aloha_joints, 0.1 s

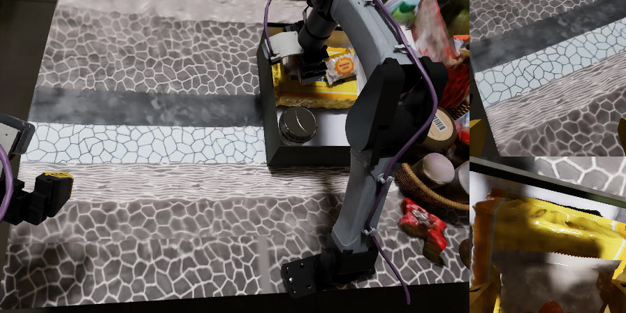R joints -6 127 116 -72 0 -100, 459 -363 114, 13 -1 -99, 99 6 13, 75. L joints -23 60 58 -45 8 8, 263 172 233, 57 -40 -72, -57 -82 1, 93. Camera 37 -17 730, 33 -21 -92, -25 -96 13
[-0.406, 1.043, 1.009, -0.782, 0.146, 0.147, 1.00, -0.113, 2.218, 2.030, -1.253, -0.001, -1.743, 0.80]

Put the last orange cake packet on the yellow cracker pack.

[-0.406, 1.043, 1.009, -0.782, 0.146, 0.147, 1.00, -0.121, 2.267, 2.012, -1.216, -0.023, -1.769, 0.77]
